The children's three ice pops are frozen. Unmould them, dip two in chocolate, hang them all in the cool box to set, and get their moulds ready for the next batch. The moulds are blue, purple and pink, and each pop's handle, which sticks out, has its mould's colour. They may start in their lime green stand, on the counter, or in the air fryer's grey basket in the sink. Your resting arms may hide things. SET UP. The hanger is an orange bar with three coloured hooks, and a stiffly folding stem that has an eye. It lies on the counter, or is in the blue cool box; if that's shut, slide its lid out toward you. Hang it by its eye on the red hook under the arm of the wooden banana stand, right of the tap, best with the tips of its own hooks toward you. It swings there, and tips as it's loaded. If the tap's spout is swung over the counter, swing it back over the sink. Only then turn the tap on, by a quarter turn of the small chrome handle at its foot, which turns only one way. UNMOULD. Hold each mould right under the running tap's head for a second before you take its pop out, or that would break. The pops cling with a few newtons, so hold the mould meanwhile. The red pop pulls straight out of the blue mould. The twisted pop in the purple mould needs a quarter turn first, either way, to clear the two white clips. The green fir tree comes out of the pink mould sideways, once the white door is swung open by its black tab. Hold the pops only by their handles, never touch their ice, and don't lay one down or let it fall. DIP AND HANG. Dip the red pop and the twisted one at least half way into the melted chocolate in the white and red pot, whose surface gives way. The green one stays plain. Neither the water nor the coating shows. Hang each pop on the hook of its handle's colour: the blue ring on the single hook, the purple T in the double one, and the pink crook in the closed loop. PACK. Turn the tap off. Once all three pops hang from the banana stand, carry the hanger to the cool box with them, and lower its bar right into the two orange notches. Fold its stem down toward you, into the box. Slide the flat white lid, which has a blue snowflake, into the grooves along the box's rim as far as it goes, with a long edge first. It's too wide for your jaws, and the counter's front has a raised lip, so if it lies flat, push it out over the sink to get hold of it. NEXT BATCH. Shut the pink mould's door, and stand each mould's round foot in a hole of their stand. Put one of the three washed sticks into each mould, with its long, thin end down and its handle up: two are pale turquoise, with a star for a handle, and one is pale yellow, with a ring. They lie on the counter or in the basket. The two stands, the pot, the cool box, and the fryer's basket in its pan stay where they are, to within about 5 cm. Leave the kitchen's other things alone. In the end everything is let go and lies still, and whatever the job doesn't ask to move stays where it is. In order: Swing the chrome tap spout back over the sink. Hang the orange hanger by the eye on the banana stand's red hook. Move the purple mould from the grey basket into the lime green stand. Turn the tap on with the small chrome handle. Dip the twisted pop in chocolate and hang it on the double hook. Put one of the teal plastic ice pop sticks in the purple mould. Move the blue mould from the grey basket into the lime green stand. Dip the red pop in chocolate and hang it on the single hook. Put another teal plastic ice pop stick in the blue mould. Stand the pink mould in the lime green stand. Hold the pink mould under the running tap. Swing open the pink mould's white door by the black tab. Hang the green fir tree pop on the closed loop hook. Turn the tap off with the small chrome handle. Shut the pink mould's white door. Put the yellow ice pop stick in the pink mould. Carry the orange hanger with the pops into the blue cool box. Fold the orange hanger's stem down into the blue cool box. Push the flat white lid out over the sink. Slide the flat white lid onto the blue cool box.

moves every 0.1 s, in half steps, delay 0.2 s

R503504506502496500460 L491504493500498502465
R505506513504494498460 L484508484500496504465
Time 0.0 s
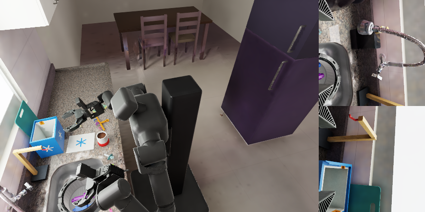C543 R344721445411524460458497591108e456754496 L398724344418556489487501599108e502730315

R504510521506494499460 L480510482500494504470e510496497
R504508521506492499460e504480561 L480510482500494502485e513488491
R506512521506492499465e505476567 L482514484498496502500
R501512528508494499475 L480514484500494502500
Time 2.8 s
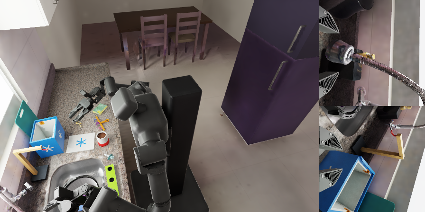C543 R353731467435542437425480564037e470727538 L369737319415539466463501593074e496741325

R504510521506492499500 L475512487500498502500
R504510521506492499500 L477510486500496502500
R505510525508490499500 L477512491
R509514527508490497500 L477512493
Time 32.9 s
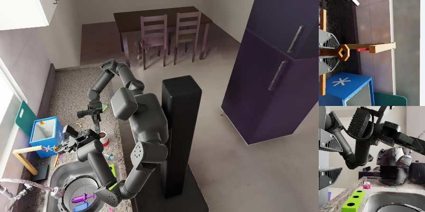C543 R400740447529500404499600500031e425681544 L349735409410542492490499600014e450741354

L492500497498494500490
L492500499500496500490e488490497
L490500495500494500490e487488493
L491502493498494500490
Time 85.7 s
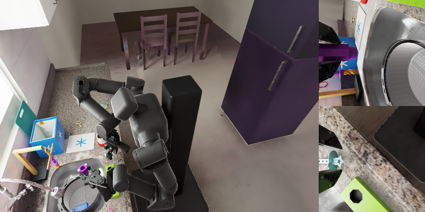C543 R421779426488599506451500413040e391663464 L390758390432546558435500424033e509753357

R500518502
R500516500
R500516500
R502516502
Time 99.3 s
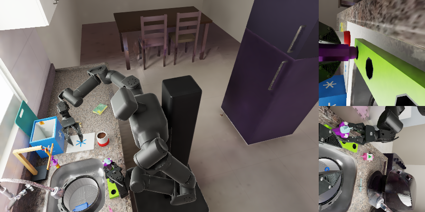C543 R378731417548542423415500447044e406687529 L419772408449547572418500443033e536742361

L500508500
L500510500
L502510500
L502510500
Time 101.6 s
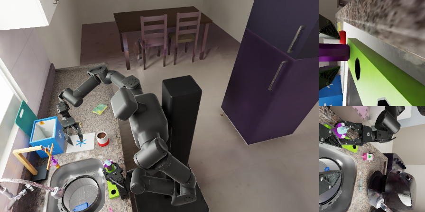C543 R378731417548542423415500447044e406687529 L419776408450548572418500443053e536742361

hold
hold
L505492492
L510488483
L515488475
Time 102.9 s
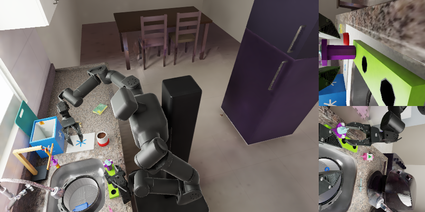C543 R378731417548542423415500447044e406687529 L425771400450549571417498444055e540738361

L478500480472518503500e447524446
L481498488479512504500e460518462
L481498490481512504500
L480504484474514501500
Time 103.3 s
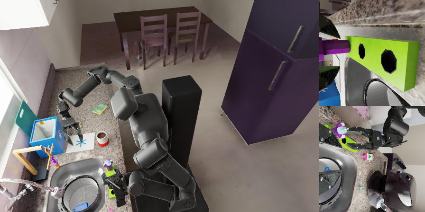C543 R378731417548542423415500447044e406687529 L422771395457561567412489453055e533741352

L481500488480512502500
L481498490481514504500e448498438
L480504482474516501500e436492425
L482502484478512502500
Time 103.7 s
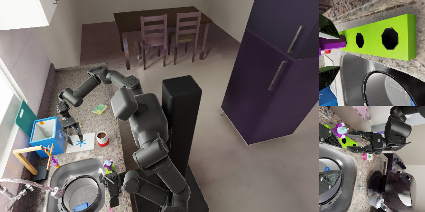C543 R378731417548542423415500447044e406687529 L419772393462570561409482463055e524743343

L481502490479512504500
L480508484474516501500
L483504486480512502500e440480443
L481504488480514502500e438472441
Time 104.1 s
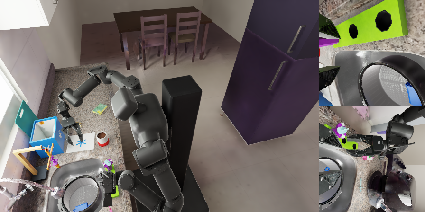C543 R378731417548542423415500447044e406687529 L416773390466577553406476474055e515742333

L482508484474520501500
L481504486482512502500
L483508488482514502500e447476466
L482514484474520501500e434468459
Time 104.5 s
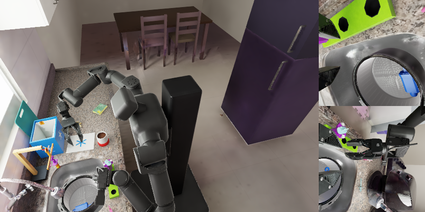C543 R378731417548542423415500447044e406687529 L413774387471585543404473489055e502739323

L476516479468526503500
L476516483470526503500
L477518486474526503500
L479520490474528503500e442468478
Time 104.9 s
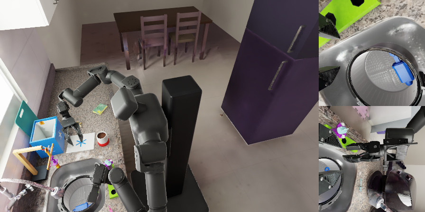C543 R378731417548542423415500447044e406687529 L410776385475591532405471507055e491734317

L481522490474528501500e440462478
L481522486474530501500
L487514491486518501500
L488516495486516501500
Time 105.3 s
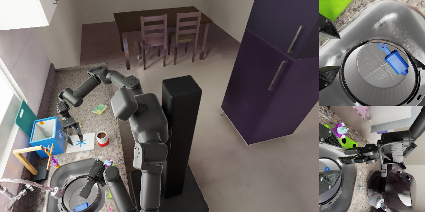C543 R378731417548542423415500447044e406687529 L406781382479596517410474535055e479729314

L487522495482524500500e457474491
L490516497488518501500e459468488
L487514489484518500500
L487522491480526500500
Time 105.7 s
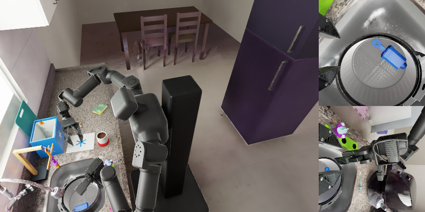C543 R378731417548542423415500447044e406687529 L404785382481598510416478550055e473726314

L486516497486518501500
L489516493488514501500e466476496
L485520492484522500500e458470498
L485516490484520500500
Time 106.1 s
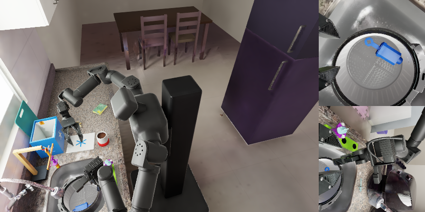C543 R378731417548542423415500447044e406687529 L402788381481598502424484563055e467723313

L483514490488516501500
L483518488488516501500
L479520486488516503500e468474501
L483516490490512503500e468470501
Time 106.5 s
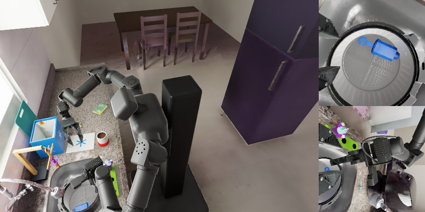C543 R378731417548542423415500447044e406687529 L400792379481598495434491575055e462719314

L482514484490512501500
L479516486490512501500
L478518484490512503500
L479518486490514503500
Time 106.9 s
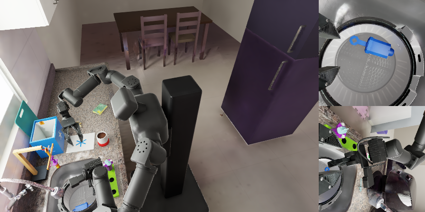C543 R378731417548542423415500447044e406687529 L397795377479597491441495581055e457716314

L481518486492512501500e476478503
L479516486492510501500e474474503
L478514482492510503500
L478516482492510503500
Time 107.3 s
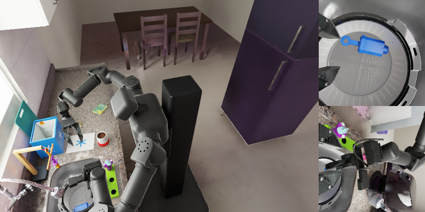C543 R378731417548542423415500447044e406687529 L394799375477596487449500586055e454714315

L480518482492508501500
L477516486494508501500
L479514486494508501500e481484506
L483510488494506501500e481482504
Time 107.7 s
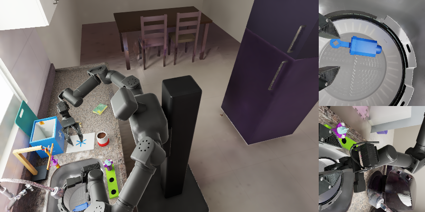C543 R378731417548542423415500447044e406687529 L389803371475595482456505590055e450712316

L485508488494506501500
L485510488496506502500
L485510488496506502500
L485508488496504502500
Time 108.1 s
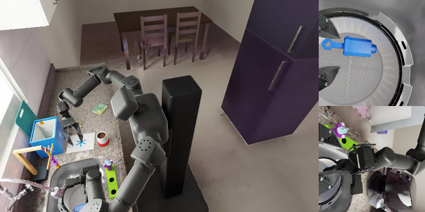C543 R378731417548542423415500447044e406687529 L387805369473594480460508591055e448710317

L487506491498504502500
L489506493498504502500
L489506493
L491506493498504502500
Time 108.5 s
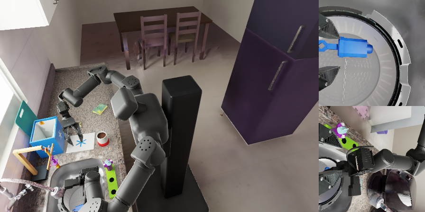C543 R378731417548542423415500447044e406687529 L384807367472594479463510593055e447709317

L491504493e489488505
L493504493498502500500e487488505
L491502493496502502500
L492504495
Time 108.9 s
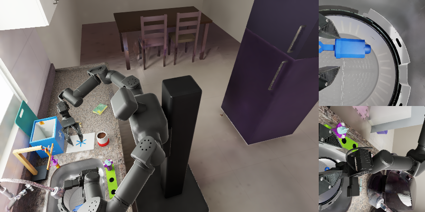C543 R378731417548542423415500447044e406687529 L383808366471593479466511593055e446709318

L492504497498502500500
L492504495
L492504495498502502500
L492504495
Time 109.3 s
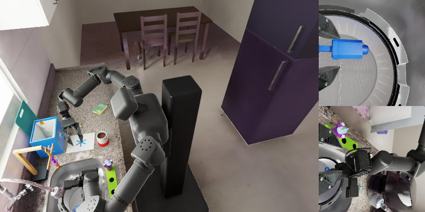C543 R378731417548542423415500447044e406687529 L382809365470593477467512594055e445708319

L494504497
L494504497500502500500
L494504495498504500500
L492502495
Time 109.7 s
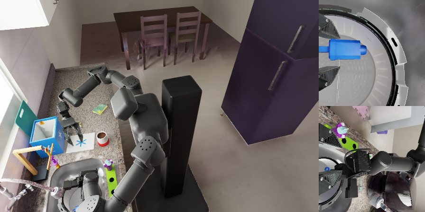C543 R378731417548542423415500447044e406687529 L381810364470592477467513594055e444708319

L492502497
L494500497
L496500498
hold
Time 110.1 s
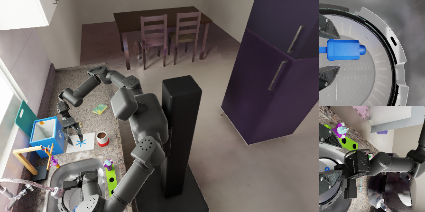C543 R378731417548542423415500447044e406687529 L381811364470592477469514594055e444708319

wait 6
L494510495496500500500
L491520491492500499500
L493524489492500499500
L499522490494500497500
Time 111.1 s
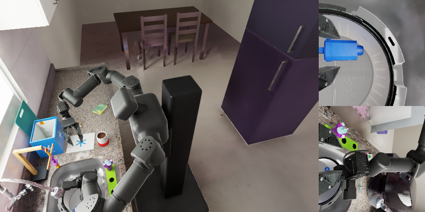C543 R378731417548542423415500447044e406687529 L379811363469592476469514594055e443708320

L499520490494500497500
L497520492494500497500
L499520492
L499518492496498498500
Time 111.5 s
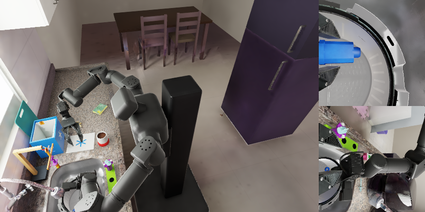C543 R378731417548542423415500447044e406687529 L378815361470591471469520593055e441710323

L499516492494498497500
L501514494
L503510494
L504510498
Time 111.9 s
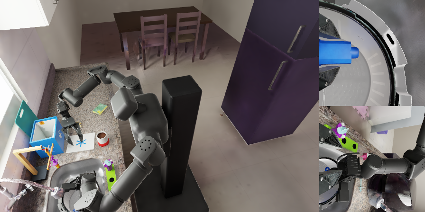C543 R378731417548542423415500447044e406687529 L376818360471590468469523592055e440711326

L504512500502500500500
L504512502
L502510500504498500500
L502510500
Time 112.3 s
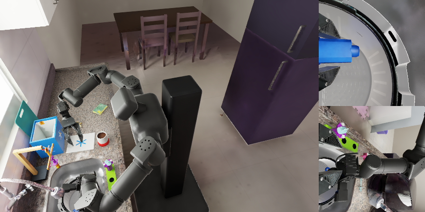C543 R378731417548542423415500447044e406687529 L376820360471590468470522593055e440712326

L502508502506498501500
L503508506508500503500
L505508507510500503500
L507510509510500501500
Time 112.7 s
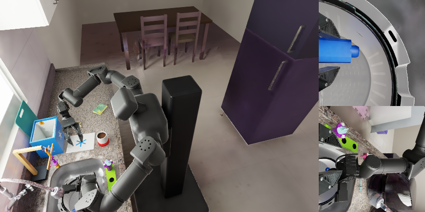C543 R378731417548542423415500447044e406687529 L375821360469591471469519593056e440713326

L509510511508500501500
L511512511508500499500
L511512511510500499500
L505506509512498501500
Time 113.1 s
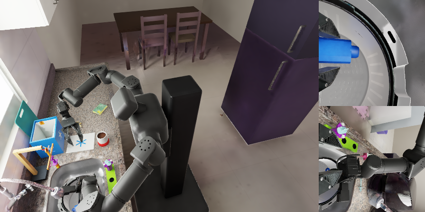C543 R378731417548542423415500447044e406687529 L375821361467591476468514594057e442713324

L501502506512498503500
L501502508512498503500
L504504504508498503500
L504502502504500500460
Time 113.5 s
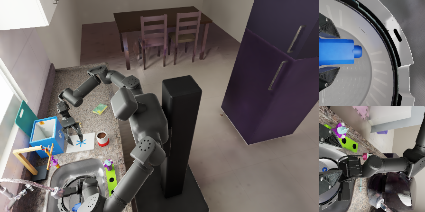C543 R378731417548542423415500447044e406687529 L375823363466592483468506595056e444713323

L504502502500500500460
L502500502500500500460
L502500502500500500460
L504500502500500500460
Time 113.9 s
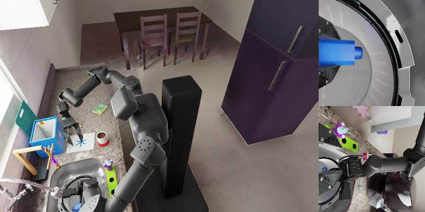C543 R378731417548542423415500447044e406687529 L375823363465592485468504595048e445713322

hold
hold
hold
hold
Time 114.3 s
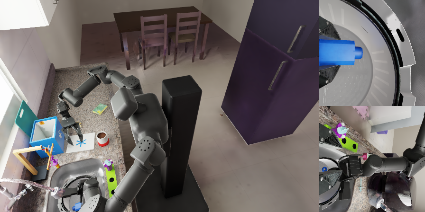C543 R378731417548542423415500447044e406687529 L376823364465592485468504595048e444713322

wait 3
L491462523
L485424547
L473398566
L473398566
L480404560509496507490
L486410555515492512490
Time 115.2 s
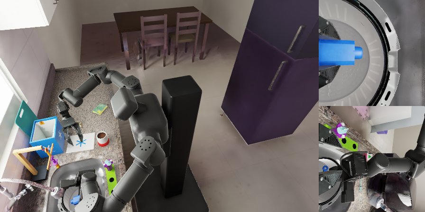C543 R378731417548542423415500447044e406687529 L375812370466593483467505594048e442710322

L505444531519486514490
L513470513524482519490
L524490503526480517490
L526494503526480517490
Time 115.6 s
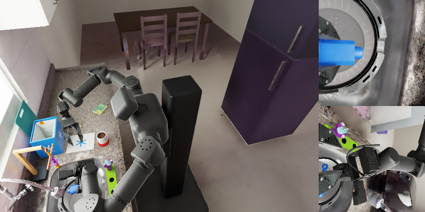C543 R378731417548542423415500447044e406687529 L372795380460591489461494592048e443707320

L524492503526478519490e561538476
L528494503524478517490e562538480
L528496505526480517490
L526494505526480519490
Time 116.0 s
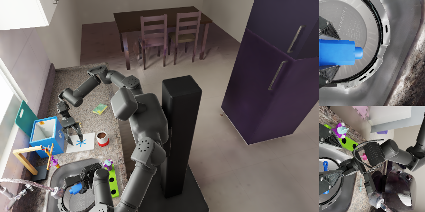C543 R378731417548542423415500447044e406687529 L376792379447585499449469580048e456713313

L526494501526478517490
L528494503526480517490
L524494501526480519490
L524494501526480517490
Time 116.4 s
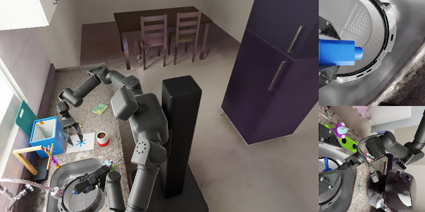C543 R378731417548542423415500447044e406687529 L380790380435576505444447564048e467719311

L522492498527480515490
L519490496529480515490
L513488491531480513490
L511486487531480509490
